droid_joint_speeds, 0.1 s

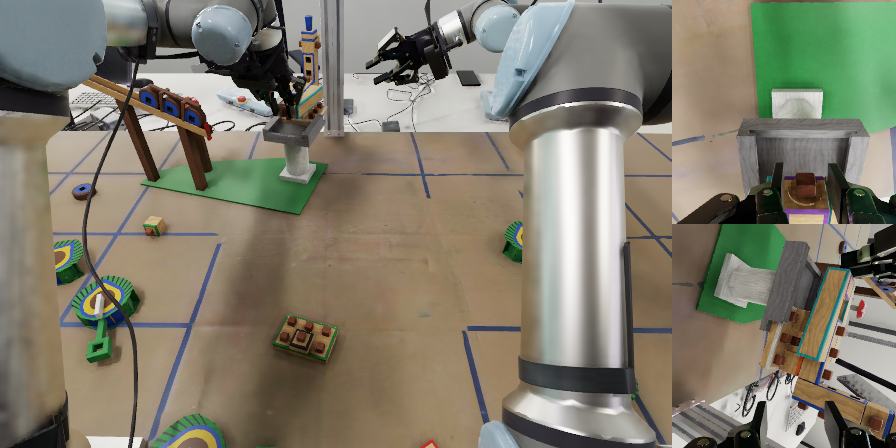R joints 84 -38 46 -97 -29 166, 860 -107 250, 9 87 -49, -17 50 85, 43. L joints -101 -120 -77 -54 89 185, 732 102 212, 30 -9 -95, 27 96 -1, 33. Camera -67 -31 587, 74 2 -67, 2 -100 -1

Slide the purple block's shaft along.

[0.00, 0.00, 0.00, 0.00, 0.00, 0.00, 0.50, 0.01, 0.01, -0.02, 0.03, -0.01, 0.00, 1.00]
